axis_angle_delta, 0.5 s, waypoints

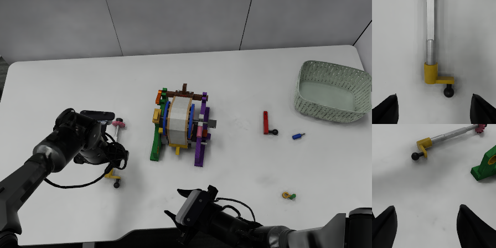R 166 43 100, 48 73 -49, 83 -55 0, 51. L 279 224 117, 7 5 -100, -13 -99 -6, 60. Camera 14 11 861, 43 0 -90, -4 -100 -2

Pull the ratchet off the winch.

right position: 0.0 0.0 0.0; rotation: -0.22 -0.69 0.69 0.1; gripper: 5.0
left position: -0.4 0.7 -1.9; rotation: -0.64 0.68 0.36 0.9; gripper: 6.1
